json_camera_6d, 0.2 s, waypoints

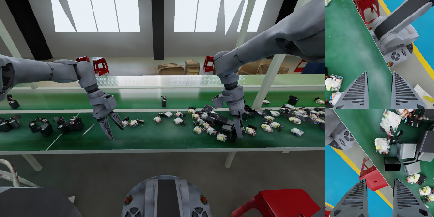R 400 111 676, 37 87 32, 49 -48 73, 75. L -245 127 699, 31 87 38, -44 49 -75, 68. Base. Camera 570, 0 -84 -55
{"right": {"position": [0.400, 0.111, 0.676], "rotation": [-0.787, 0.112, 0.607, 0.494, -0.476, 0.728], "gripper": 0.075}, "left": {"position": [-0.245, 0.127, 0.699], "rotation": [0.841, -0.062, -0.538, -0.444, 0.488, -0.751], "gripper": 0.068}, "base": [0.000, 0.000, 0.000]}

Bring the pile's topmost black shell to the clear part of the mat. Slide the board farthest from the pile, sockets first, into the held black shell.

{"right": {"position": [0.400, 0.111, 0.676], "rotation": [-0.787, 0.112, 0.607, 0.494, -0.475, 0.728], "gripper": 0.076}, "left": {"position": [-0.245, 0.127, 0.699], "rotation": [0.841, -0.062, -0.538, -0.444, 0.489, -0.751], "gripper": 0.068}, "base": [0.009, 0.003, 0.000]}
